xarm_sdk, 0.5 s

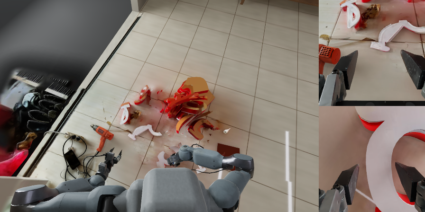R 232 -80 63, -8 24 -97, 94 34 0, 52. L 304 335 242, 79 -22 -58, -28 -96 -2, 60. Camera 71 37 1482, 43 -1 -90, -1 -100 1
right.set_servo_cartesian([231.5, -79.9, 63.1, 179.9, -15.0, 109.8])
right.set_gripper_position(435)
left.set_servo_cartesian([304.5, 335.4, 241.7, -178.1, -54.6, -18.0])
left.set_gripper_position(504)

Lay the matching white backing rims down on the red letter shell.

right.set_servo_cartesian([239.8, -108.5, 152.0, 179.7, -15.1, 109.8])
right.set_gripper_position(440)
